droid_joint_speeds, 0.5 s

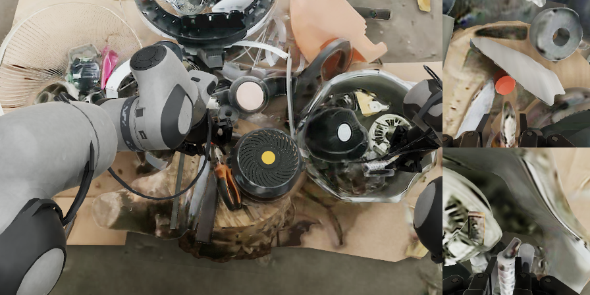R joints -14 58 -4 -91 23 127 43, 552 -425 -124, -26 33 -91, -95 -24 18, 22. L joints -6 28 -16 -122 -26 142 -22, 484 29 39, -19 -35 -92, 40 -88 25, 35. Camera 196 -17 1104, 27 3 -96, 11 -99 0

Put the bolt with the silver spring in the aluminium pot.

[0.00, 0.00, 0.00, 0.00, 0.00, 0.00, 0.00, 1.00, -0.01, 0.00, 0.01, 0.00, -0.01, 0.00, 0.00, 0.60]
